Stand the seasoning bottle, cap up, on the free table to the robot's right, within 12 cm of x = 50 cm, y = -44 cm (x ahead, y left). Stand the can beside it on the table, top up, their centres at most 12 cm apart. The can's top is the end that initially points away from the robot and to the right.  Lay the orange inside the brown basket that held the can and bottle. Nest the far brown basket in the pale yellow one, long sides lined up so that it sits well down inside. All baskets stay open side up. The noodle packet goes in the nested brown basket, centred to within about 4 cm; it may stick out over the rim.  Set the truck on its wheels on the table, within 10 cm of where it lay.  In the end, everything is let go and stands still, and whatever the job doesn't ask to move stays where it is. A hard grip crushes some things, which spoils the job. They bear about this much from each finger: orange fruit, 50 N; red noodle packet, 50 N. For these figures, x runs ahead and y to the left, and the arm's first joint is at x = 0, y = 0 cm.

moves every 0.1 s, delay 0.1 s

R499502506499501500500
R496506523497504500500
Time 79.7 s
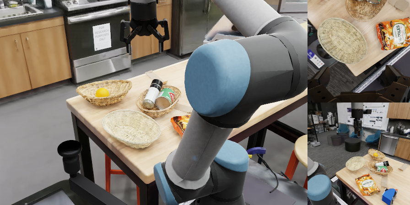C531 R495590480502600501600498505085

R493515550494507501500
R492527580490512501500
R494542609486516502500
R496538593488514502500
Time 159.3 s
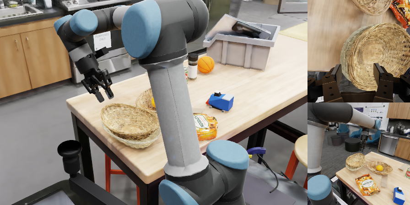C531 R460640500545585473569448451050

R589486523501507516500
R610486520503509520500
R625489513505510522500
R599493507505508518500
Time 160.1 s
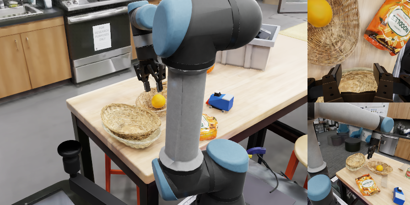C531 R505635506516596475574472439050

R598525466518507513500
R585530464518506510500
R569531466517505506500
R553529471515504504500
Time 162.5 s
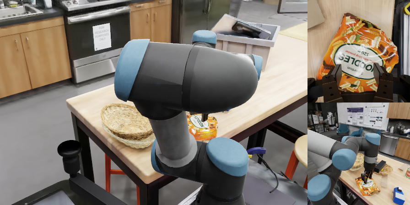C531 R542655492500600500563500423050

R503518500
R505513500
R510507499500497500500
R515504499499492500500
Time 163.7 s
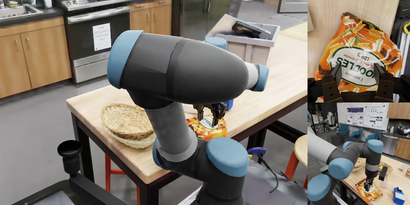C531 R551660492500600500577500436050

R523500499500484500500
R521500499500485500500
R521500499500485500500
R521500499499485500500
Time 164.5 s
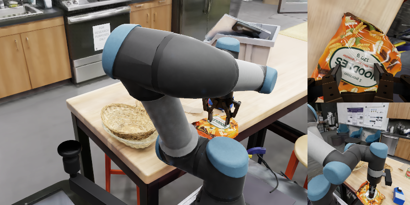C531 R562660492500600500590500457050

R509481499502496505516
R508481498504498510516
R509483498507499517520
R510485497510500523516
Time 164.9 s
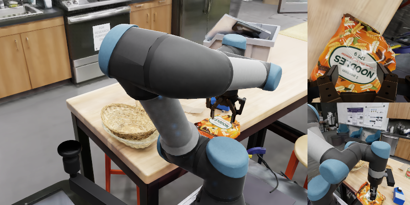C531 R564657491496600501592504462062

R512485496512500527522
R513485496513501529519
R510487497511501523513
R508490499508501515509
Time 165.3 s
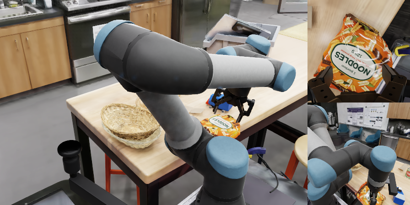C531 R567654490475596508589526463079

R505493500505501509500
R503496501503500504500
R502497501
R501498501
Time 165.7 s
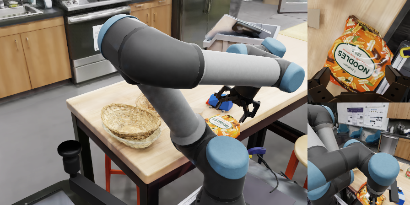C531 R568653490466593514586537464085

R501498500
hold
hold
hold
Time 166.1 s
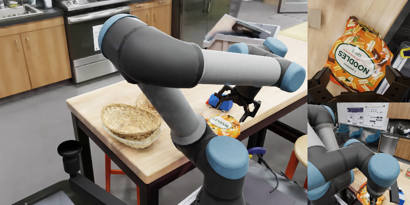C531 R568652490465593514586538465085

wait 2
R500502494501500503500
R500503489502500505500
R501504484503500508500
R501505480504500510500
R501506479504500511500
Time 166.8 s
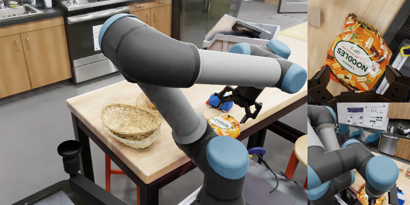C531 R569652488462591515584541465085

R501506478505500512500
R500507478505500512500
R500507478506500513500
R500506482505500511500
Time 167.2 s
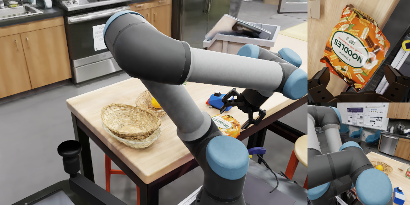C531 R569654482454587518580550467085

R500508485506501512500
R499509488506501514500
R499512491507500518500
R499515493508500521500
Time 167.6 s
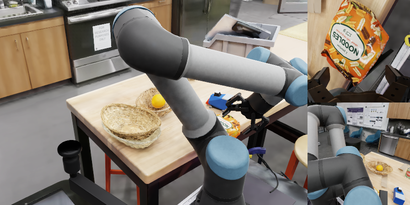C531 R570655479446581522575559469085

R498517496510500524500
R497518498511500526500
R495517500512500528500
R494516501512500529500
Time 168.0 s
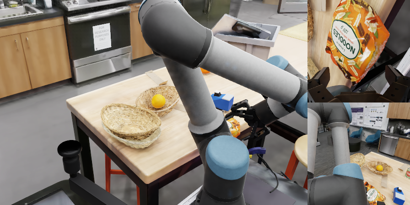C531 R570659477432568528563574474085

R493514502512501529500
R492513503512501529500
R491511503512501529500
R491511503512501529500
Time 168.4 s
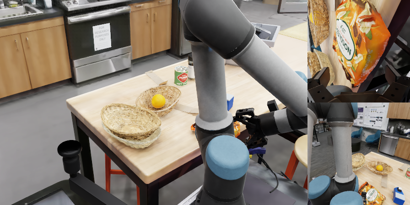C531 R568662478418547533543588482085

R492509503510500524500
R493507503508500519500
R495504502505500512460
R497503502503500507460
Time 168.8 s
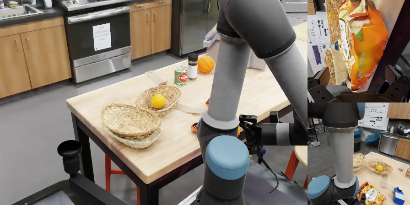C531 R567665478411526536524597490085

R498501501502501504460
hold
R500500500501501501460
R499500500500500501460
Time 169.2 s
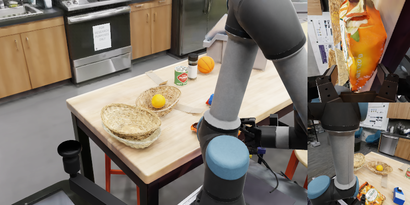C531 R566665478410522537520598492054

R499500500500500501460
R499500500500500501460
R499500500500500501461
R499500500500500500468
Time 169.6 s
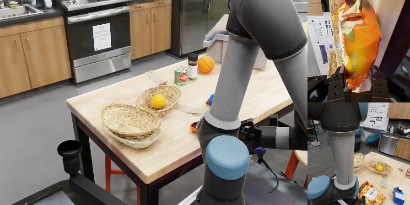C531 R566665478410521537519598492032

R500500500500500500468
R500500500500500500468
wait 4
R499482501
R498463501
R491448504498500494490
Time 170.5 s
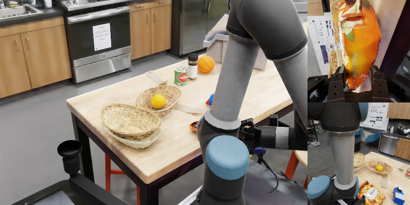C531 R566664478410520537519598492032

R484439507496500489490
R472437508496493489490
R461437509497487491490
R452439509499480493490
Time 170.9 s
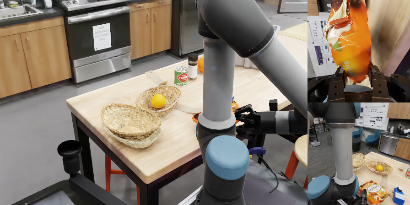C531 R563651480411527536526596490031

R446440509500476495490
R457454506501480496490
R470468504501486497490
R483481502501492498490
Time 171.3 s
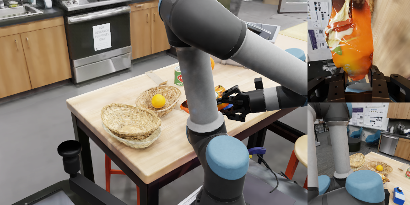C531 R552638482407532521531595495031

R491490501500496499490
R496495500
R498498500
hold
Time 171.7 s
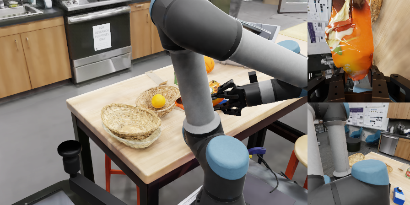C531 R549634482407532516532595497031

hold
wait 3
R500500500500499500490
R498499500500496499490
R495497501500491499490
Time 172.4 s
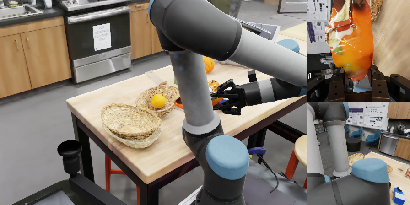C531 R549634483407533516533594497031

R492496502500484498490
R488494503500478498490
R484493505500472497490
R479492507500466496490
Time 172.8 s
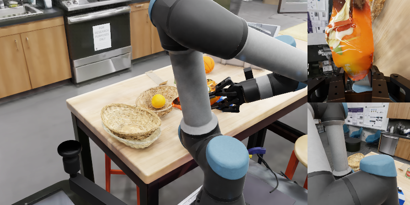C531 R547633483406534505534594501031

R474492510501461496490
R469492513501457495490
R463493516501454495490
R456495518502452495490
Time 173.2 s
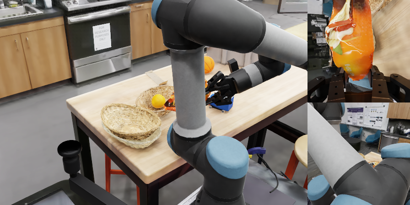C531 R541631485410538477536593512031

R449497520502450495490
R442499520503450495490
R436501519503450495490
R430503517504451495490
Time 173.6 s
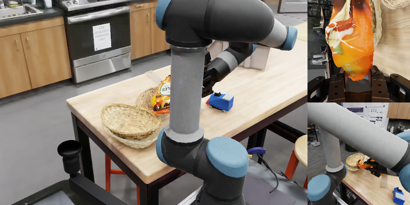C531 R530630489429542444532591528031

R426504513504452496490
R425506509504455496490
R426507504504459497490
R430507500504463497490
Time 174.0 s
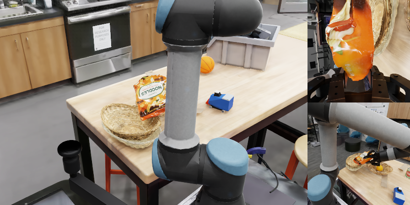C531 R513630493458547422521588542030

R438507497503469498490
R448506495502475498490
R462505495501482499490
R475504497501488499490
